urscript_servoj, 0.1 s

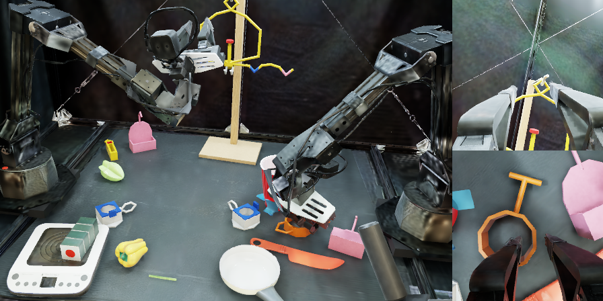R joints 18 15 30 -15 71 159, -36 -206 25, 37 -32 -87, -66 -75 0, 25. L joints -9 14 16 125 113 -130, 112 70 423, 75 -4 66, -26 -93 24, 36. Camera -808 -98 618, 88 9 -47, 12 -99 4
servoj([0.3195, 0.2568, 0.5251, -0.2689, 1.2349, 2.7790]) # right
rq_move(153) # right
servoj([-0.1493, 0.2506, 0.2778, 2.1792, 1.9711, -2.2617]) # left
rq_move(109) # left

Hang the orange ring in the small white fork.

servoj([0.3166, 0.2749, 0.5252, -0.2710, 1.2309, 2.7785]) # right
rq_move(156) # right
rq_move(103) # left
